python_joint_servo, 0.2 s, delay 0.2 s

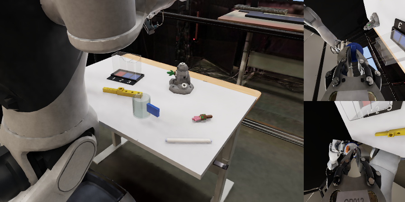R joints 8 -88 -29 -58 93 38 51, 419 142 206, -28 62 -74, -28 -78 -55, 6. L joints 62 -18 -18 -97 153 53 11, 359 196 182, 35 -93 -3, 44 20 -88, 13. Camera -253 -539 490, 67 52 -53, 61 -79 0
right.servo_j([0.145, -1.533, -0.511, -1.019, 1.621, 0.655, 0.898])
right.gripper.move(0.006)
left.servo_j([1.087, -0.306, -0.314, -1.686, 2.668, 0.922, 0.193])
left.gripper.move(0.013)

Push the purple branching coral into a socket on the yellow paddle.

right.servo_j([0.151, -1.535, -0.518, -1.000, 1.610, 0.650, 0.916])
right.gripper.move(0.000)
left.gripper.move(0.000)
